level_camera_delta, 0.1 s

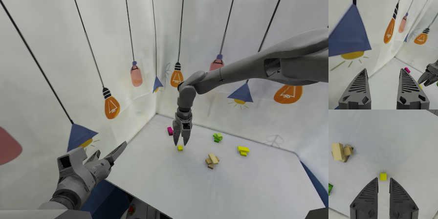R 92 537 457, -1 100 0, -100 -1 -2, 42. L -235 417 328, 0 38 93, 95 -30 12, 119. Base. Camera 588, 0 55 84, 100 1 0

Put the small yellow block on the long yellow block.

R501505499500500500502 L500500500 B500500500
